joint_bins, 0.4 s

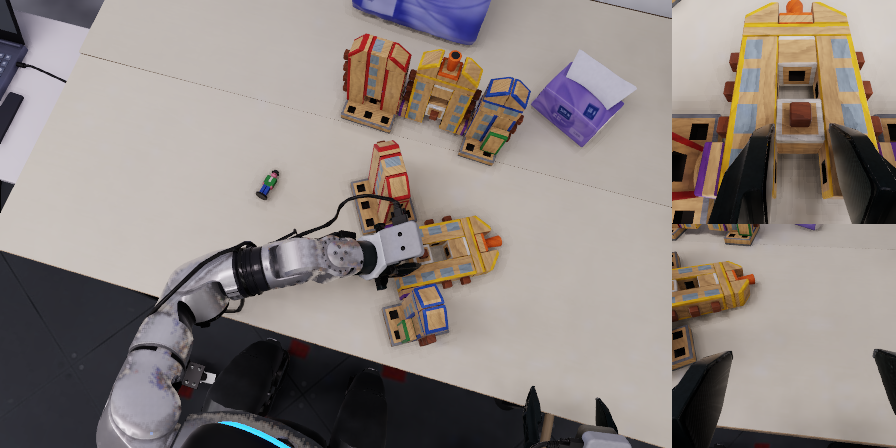R joints 49 -65 -40 -23 67 15 21, 240 -306 143, 87 23 -44, 25 -97 0, 82. L joints -56 24 -48 8 -54 47 2, 358 -51 66, 49 -61 -62, -79 -62 -1, 31. Camera 137 -22 857, 26 12 -96, 43 -90 0

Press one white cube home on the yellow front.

128 128 128 128 128 128 128 254 125 120 124 143 134 120 124 98
